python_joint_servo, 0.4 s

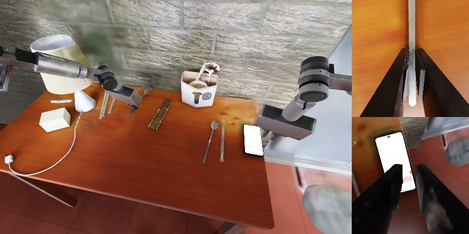R joints -4 42 18 -103 64 88 97, 583 -289 100, 32 -12 -94, -35 -94 0, 19. L joints -16 50 34 -71 -100 35 -37, 765 306 16, 33 -10 -94, -30 -96 0, 7. Base. Head 6 48. Camera 174 4 621, 66 9 -74, 12 -99 -2
right.servo_j([-0.074, 0.741, 0.316, -1.795, 1.114, 1.544, 1.699])
right.gripper.move(0.019)
left.servo_j([-0.279, 0.875, 0.602, -1.233, -1.742, 0.610, -0.645])
left.gripper.move(0.007)
base.move(0.000, 0.000, 0.000)
head.move(0.105, 0.837)

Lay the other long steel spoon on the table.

right.gripper.move(0.018)
left.servo_j([-0.311, 0.859, 0.602, -1.266, -1.741, 0.637, -0.648])
left.gripper.move(0.000)
